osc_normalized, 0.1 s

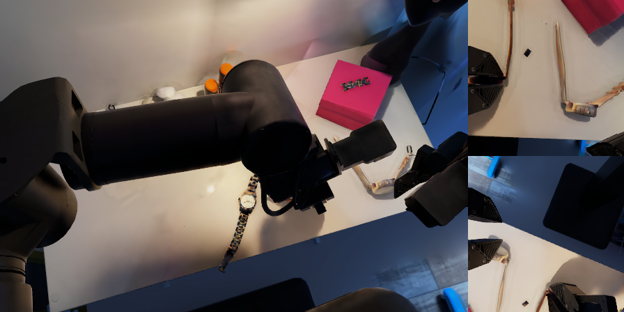R 224 -310 89, -4 10 -99, 93 38 0, 22. L 289 -177 23, 3 -30 -95, -99 -10 0, 10. Camera 163 13 698, 33 -9 -94, -27 -96 0

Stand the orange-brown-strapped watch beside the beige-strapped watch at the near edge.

[0.000, 0.000, 0.000, 0.000, 0.000, 0.000, 0.57, 0.009, -0.001, 0.009, -0.004, -0.004, 0.004, 0.46]
